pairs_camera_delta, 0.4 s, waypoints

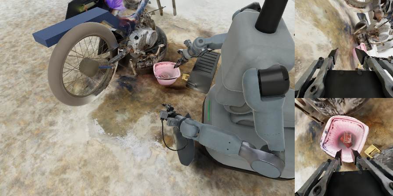R 230 -249 1390, -40 37 84, 82 -27 51, 27. L 94 66 1151, -43 -31 85, 21 -95 -24, 52. Camera 1151, 0 -60 -80

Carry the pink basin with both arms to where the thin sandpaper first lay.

R: position x=+14 y=-11 z=+9 rotation rx=-5.1 ry=-0.6 rz=+2.0 grip=+1 | L: position x=+13 y=-51 z=+35 rotation rx=+0.8 ry=+5.4 rz=-1.0 grip=-1
